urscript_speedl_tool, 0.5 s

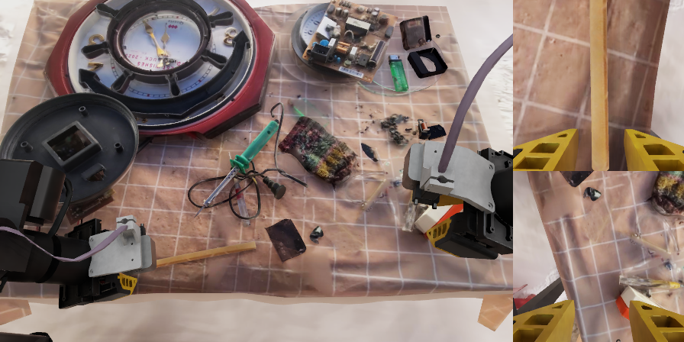R 208 408 135, -35 93 10, 27 0 96, 35. L -200 542 102, 43 90 8, 19 -1 -98, 30. Camera 556, -1 90 43, 100 2 0

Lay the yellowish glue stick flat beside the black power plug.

speedl(in_tool([0.000, 0.000, 0.000, 0.00, 0.00, 0.00]), a=5) # right
rq_move(157) # right
speedl(in_tool([0.014, -0.003, -0.027, -0.01, 0.00, 0.00]), a=5) # left
rq_move(173) # left
